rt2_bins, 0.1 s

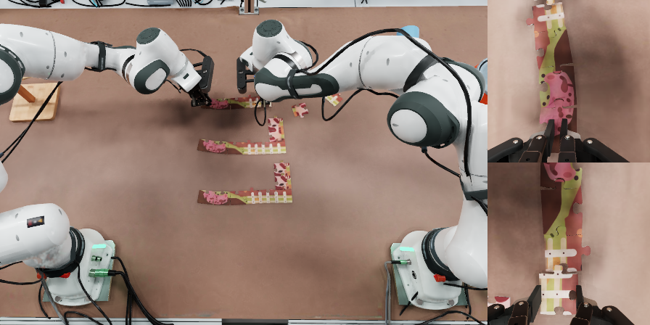R 542 -47 22, 0 0 -100, 100 4 0, 44. L 540 159 16, -3 -37 -93, -100 9 0, 12. Camera -87 6 1038, 35 2 -94, 1 -100 -2

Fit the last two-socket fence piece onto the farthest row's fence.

0 128 128 128 128 128 128 161 128 128 128 128 128 128 220
